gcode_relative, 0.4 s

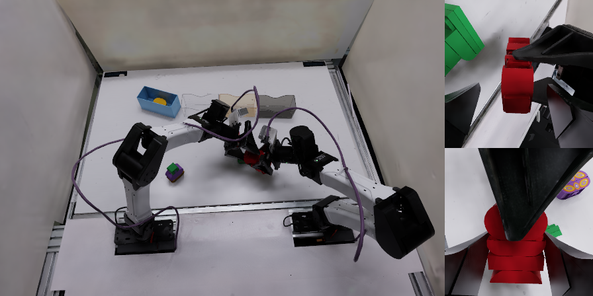R 215 -103 110, 36 82 -44, 92 -40 2, 63. L 234 -75 114, -15 -83 -54, -21 -50 84, 84. Camera -191 27 936, 48 -1 -88, -5 -100 -2

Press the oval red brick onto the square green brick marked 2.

T1 G91 G1 X0.7 Y-0.3 Z0.6 A0.0 B-0.1 C-0.1 S47.5
T2 G91 G1 X0.6 Y0.3 Z2.8 A0.1 B0.1 C-0.2 S80.1
